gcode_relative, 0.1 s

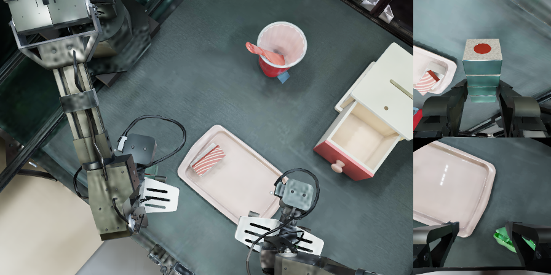R -121 -84 62, 27 10 -96, 34 -94 0, 64. L -201 173 82, 38 21 -90, -48 88 0, 37. Camera -189 37 865, 16 11 -98, 61 -80 1

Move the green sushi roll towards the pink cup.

T1 G91 G1 X0.0 Y0.0 Z0.0 A0.0 B0.0 C0.0 S64.4
T2 G91 G1 X13.8 Y-2.9 Z3.6 A0.0 B0.1 C0.2 S0.0
